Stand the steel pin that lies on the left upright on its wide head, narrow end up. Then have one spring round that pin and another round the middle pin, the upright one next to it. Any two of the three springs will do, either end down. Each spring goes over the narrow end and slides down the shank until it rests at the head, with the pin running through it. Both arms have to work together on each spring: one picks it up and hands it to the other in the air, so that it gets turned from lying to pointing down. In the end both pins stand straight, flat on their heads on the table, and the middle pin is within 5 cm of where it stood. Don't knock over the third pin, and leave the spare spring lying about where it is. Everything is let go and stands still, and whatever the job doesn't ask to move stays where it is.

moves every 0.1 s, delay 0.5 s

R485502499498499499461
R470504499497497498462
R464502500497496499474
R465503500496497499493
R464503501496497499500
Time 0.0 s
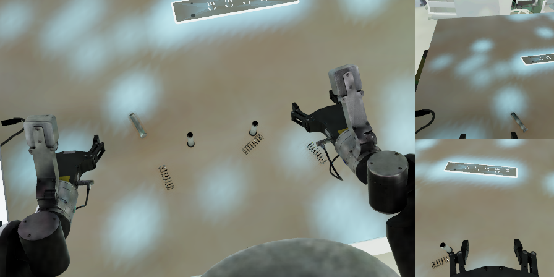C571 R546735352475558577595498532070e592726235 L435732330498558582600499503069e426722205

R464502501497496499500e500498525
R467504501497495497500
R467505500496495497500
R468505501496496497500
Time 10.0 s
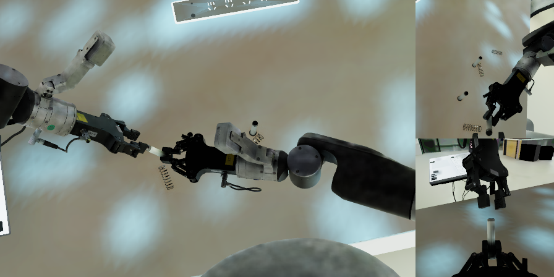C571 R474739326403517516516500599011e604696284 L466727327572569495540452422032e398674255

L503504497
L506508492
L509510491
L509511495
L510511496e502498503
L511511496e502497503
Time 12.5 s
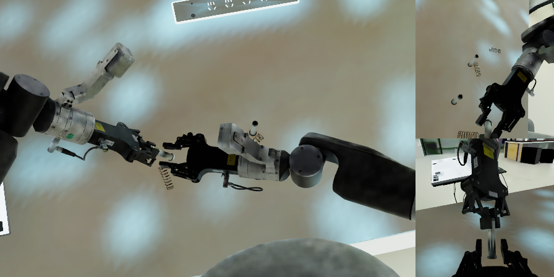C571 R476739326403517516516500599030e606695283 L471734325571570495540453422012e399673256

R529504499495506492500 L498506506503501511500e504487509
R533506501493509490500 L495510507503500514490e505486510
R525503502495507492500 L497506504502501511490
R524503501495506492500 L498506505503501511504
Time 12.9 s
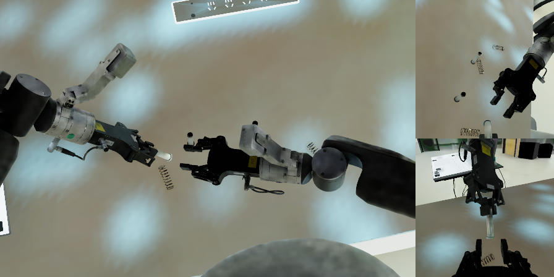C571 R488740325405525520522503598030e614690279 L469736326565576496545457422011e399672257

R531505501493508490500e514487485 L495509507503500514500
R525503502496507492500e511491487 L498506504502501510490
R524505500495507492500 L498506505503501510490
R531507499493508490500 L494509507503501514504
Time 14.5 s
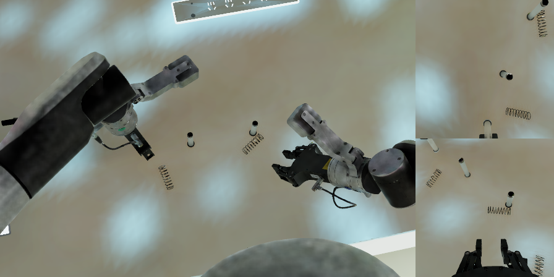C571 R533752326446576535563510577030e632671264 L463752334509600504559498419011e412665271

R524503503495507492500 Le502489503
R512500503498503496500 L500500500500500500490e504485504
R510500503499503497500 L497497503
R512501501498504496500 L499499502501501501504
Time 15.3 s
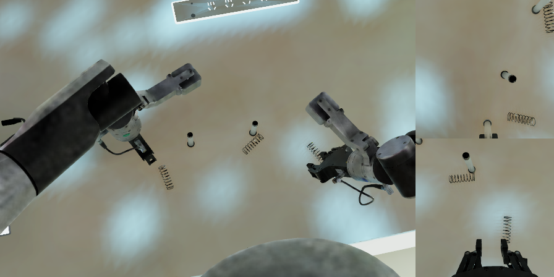C571 R551757327470590531577504564030e632669264 L463755334508600505559500419011e414662273

R506500502499502498500
R507500502499502498500 L500500500500500500490
R505499502499502498500 Le506487504
R503499502 L500500501500500500504e505488504
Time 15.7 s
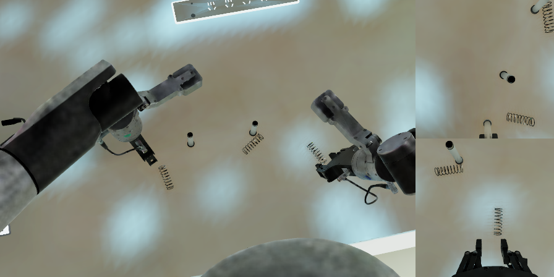C571 R556758327476593529580502561030e632669264 L462756334507600505558500419011e415660273

R500498502 L497499502
R500498502 L500500499500500500490
R500498501
R500498501 L500501499499500500504
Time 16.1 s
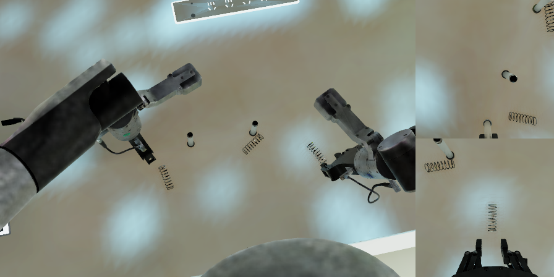C571 R559758327480594528581500558030e632669264 L463756334508600505558499419011e415659274

R500498501
L500500501500500500490
hold
L500500500500500500504
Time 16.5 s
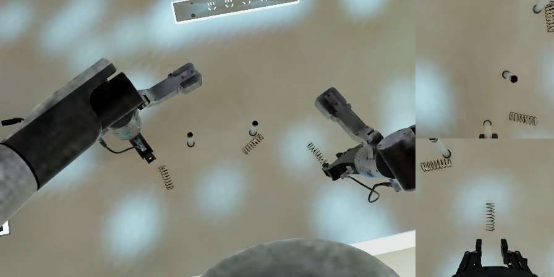C571 R559758327480594528581500558030e632670264 L462756334507600505558500419011e416657274

hold
L500502500500500500490
L500505500
L500507500500500500504
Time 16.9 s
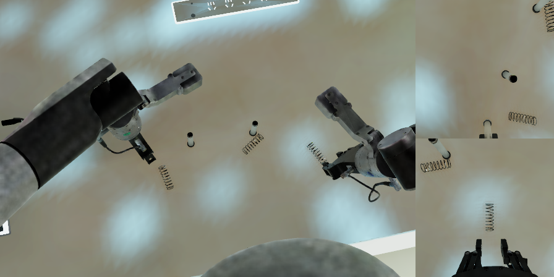C571 R559758328480594528582500558030e632670264 L462756334507600505558500419011e416656275

L500507499
L500506499500500500490e505494503
L500505499e506492503
L498504500500500501504
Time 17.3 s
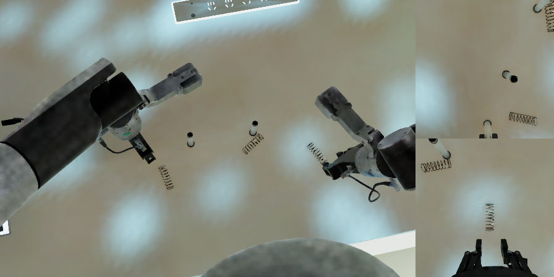C571 R559758328480594528582500558030e632670264 L462756335507600506558500419011e416656275

L500500500
L500500500500500500490
hold
L500500500500500500504
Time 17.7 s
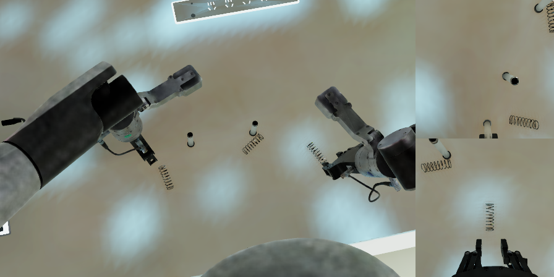C571 R559758328480594528582500558030e632669264 L463758335508600506558500419011e417656275

hold
L500500499500500500490
R497509505
R494519509 L500500499500500500504
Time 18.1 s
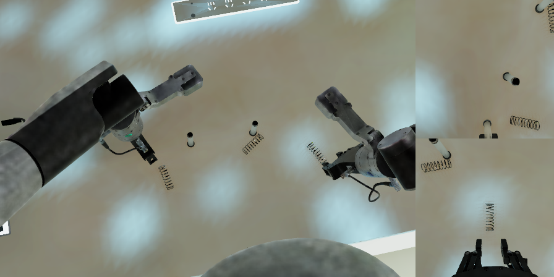C571 R559758328480594528582500558030e632669264 L463758335508600506558500419011e418655276

R493524508 L500500500
R494524506 L500500500500500500490
R496519505 Le505492502
R497516503 L500500500500500500504e506490503
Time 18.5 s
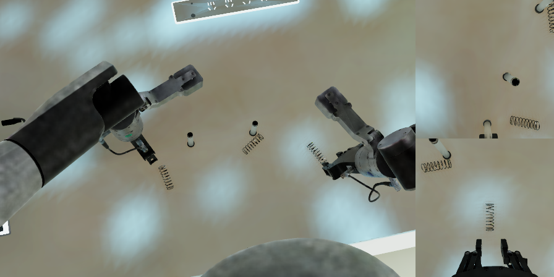C571 R559759329480594528581500558030e631671265 L463758335508600506558500419011e418655276

R499510501500500500479
R500505499500500500479 L500500501500500500490
R501502499500500500487
R501502499500500500494 L500501500500500500504
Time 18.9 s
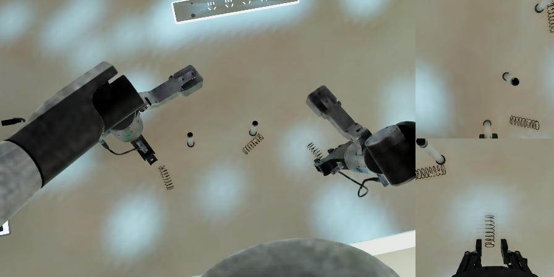C571 R556767332480594528581500558030e628675269 L463758335508600506559500419011e418654276

R501502499500500499494
R501502499499500500493 L500500500500500500490
R496487498500499501490 L500500500500500500518
R493472498501498501490 L500500500500500500519
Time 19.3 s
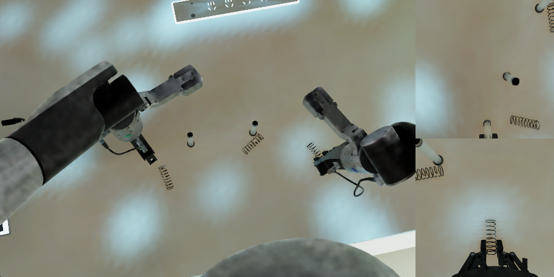C571 R555768333480594528581500558016e628676270 L463758335507600506558500419011e419653276

R494475503 L500500500500500500515
R483485505504496505490 L500488500
R470488502506492508490 L500475500500500499500
R470489500506492507490 L500473501e499477497
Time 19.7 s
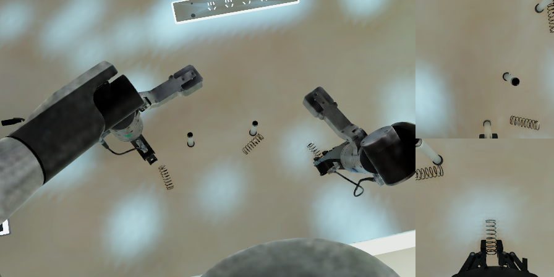C571 R555768331480594527581501558016e628676270 L463758335507600506558500419014e419652276

R469492498505492508490 L500474499499500493500e493479493
R464492498505491509490 L500474496498500489500
R468493497504492507490 L496478497498499490500
R468492498505492508490 L498482496498500489500
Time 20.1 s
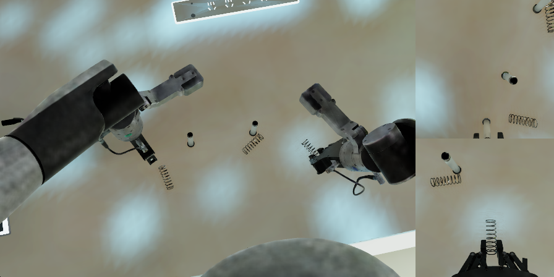C571 R548760332471591531577503564016e628674269 L463754334508600505558500419029e418649275

R465491498506491509490 L499485495497500487500
R469492497505492507490 L498488496497499488500
R468492497504492507490e494513503 L497488497498499488500
R465491498505491509490e493515504 L498486495498499487500
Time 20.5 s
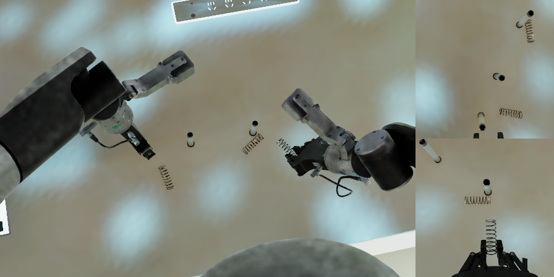C571 R535756331458585532568506573016e628676270 L464744333521598503558490419029e414643272

R469493499505493508490 L498488496498499488500
R470493499505493508490 L500488496497500487500
R465492498505491509490 L500487495497500486500
R470493498504492507490 L499489496497499488500
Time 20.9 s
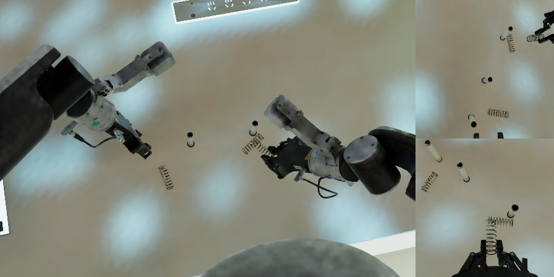C571 R522753330445577533558507581016e625678272 L465738331539592500554477419029e409643268

R469492499505492507490 L499489495497499488500
R466490501506491509490 L500487494497499486500
R469491500505492508490 L499488495497499488500
R470491501505493507490 L498495498498499494500
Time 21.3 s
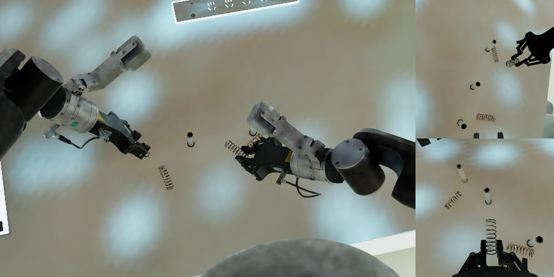C571 R508749329431566530546508588016e622683274 L465732329556583497548464420029e404644264

R467490500506492508490 Le497506498
R470491500505493507490e484515507
R483495501503496504490e490511503
R485496500502497504490
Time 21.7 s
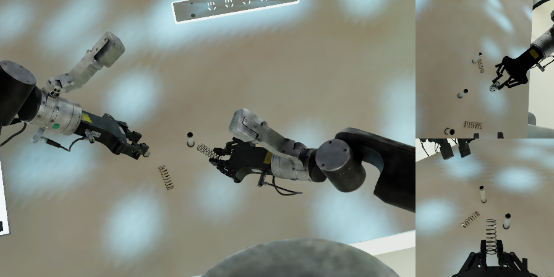C571 R496746328421556525535507594016e617688278 L465727326570571495541453422029e401647261

R485495500503496504490
R485495500502496504490
R488496501502497503490
R490496502502498503490
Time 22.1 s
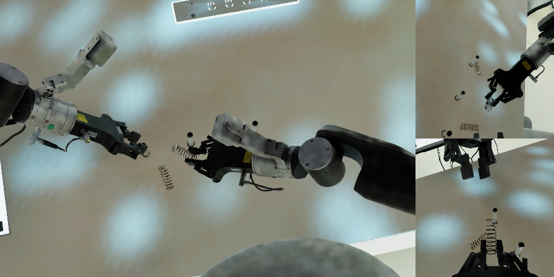C571 R485743327414547521525503597016e612692281 L465727326571570495541453422029e400649260

R491496501502498502490
R492497501502498502490
R492496501502498502490
R493497501501498502490
